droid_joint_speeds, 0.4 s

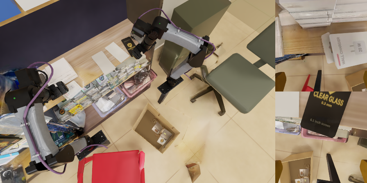R joints 31 76 87 -83 8 20, 233 -245 772, 35 6 -94, 18 -98 1, 93. L joints -17 78 98 -84 -7 -13, 272 300 815, 44 0 -90, -3 -100 -2, 93. Camera -163 96 1425, 28 -22 -93, -61 -79 0

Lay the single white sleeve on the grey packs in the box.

[0.02, 1.07, 1.00, -0.12, -0.11, 0.10, 0.00, 0.00, 0.00, 0.00, 0.00, 0.00, 0.00, 0.00]
